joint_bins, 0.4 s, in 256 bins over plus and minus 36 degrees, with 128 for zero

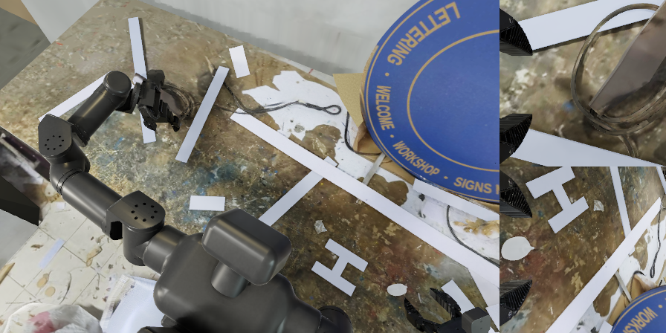R joints 49 -34 -68 -127 -25 29 82, 248 -445 133, 51 57 -64, 74 -67 0, 75. L joints -66 84 -65 -81 148 63 62, 392 531 60, 14 8 -99, 45 -89 -1, 69. Camera -52 -77 1133, 38 21 -90, 48 -87 0

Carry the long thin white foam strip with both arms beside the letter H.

128 128 128 128 128 128 128 183 129 132 127 144 129 123 124 169
